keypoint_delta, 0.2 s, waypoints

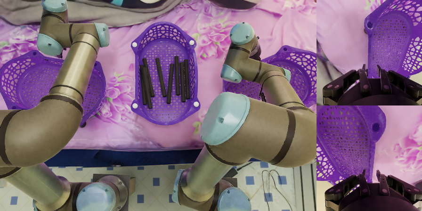R 430 929 462, 51 85 11, -40 13 91, 40. L -444 888 491, -33 94 -6, -20 -13 -97, 40. Camera 1039, -1 96 26, 100 2 0

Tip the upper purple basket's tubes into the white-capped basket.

R492465502502499498499499506 L500500500501501504499500495
